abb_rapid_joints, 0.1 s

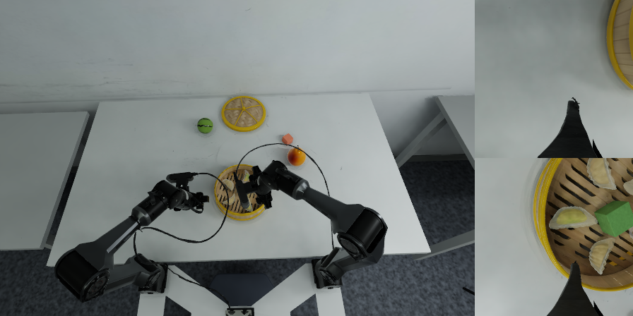R joints 43 89 -67 -1 58 -61, 243 -68 142, 18 15 -97, 94 26 22, 54. L joints -34 71 -47 1 53 -37, 213 153 132, 25 -16 -96, 0 -99 17, 53. Camera -130 -6 996, 52 0 -86, -2 -100 -2
T_ROB_R: MoveAbsJ [42.7,88.6,-67.2,-1.4,58.2,-60.9], vmax, fine, tool0;
T_ROB_R: g_MoveTo 53.6;
T_ROB_L: MoveAbsJ [-34.4,70.5,-47.2,1.2,53.1,-36.8], vmax, fine, tool0;
T_ROB_L: g_MoveTo 53.1;

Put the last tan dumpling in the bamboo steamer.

T_ROB_R: MoveAbsJ [42.6,88.3,-67.1,-1.0,58.5,-61.6], vmax, fine, tool0;
T_ROB_R: g_MoveTo 53.4;
T_ROB_L: g_MoveTo 53.9;
